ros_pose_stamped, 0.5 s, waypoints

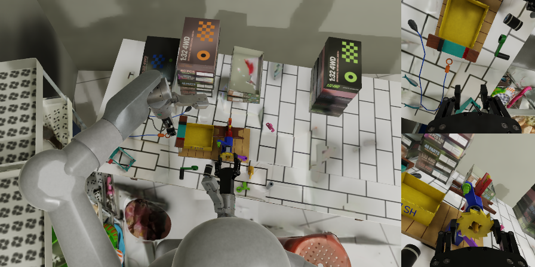R 435 -55 106, 100 -5 -5, -2 -85 53, 54. L 508 143 210, 3 -12 -99, -96 -27 1, 30. Camera 68 54 1236, 38 -1 -93, 2 -100 2
right_pose: {position: {x: 0.4349, y: -0.0547, z: 0.1058}, orientation: {x: 0.700, y: 0.182, z: 0.659, w: 0.207}}
right_gripper: {position: 0.0538}
left_pose: {position: {x: 0.5085, y: 0.1426, z: 0.2099}, orientation: {x: 0.796, y: -0.602, z: 0.049, w: 0.041}}
left_gripper: {position: 0.0304}

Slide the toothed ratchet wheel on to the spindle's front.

right_pose: {position: {x: 0.4426, y: -0.0544, z: 0.1071}, orientation: {x: 0.698, y: 0.176, z: 0.662, w: 0.209}}
right_gripper: {position: 0.0414}
left_pose: {position: {x: 0.5085, y: 0.1427, z: 0.2099}, orientation: {x: 0.796, y: -0.601, z: 0.049, w: 0.042}}
left_gripper: {position: 0.0303}
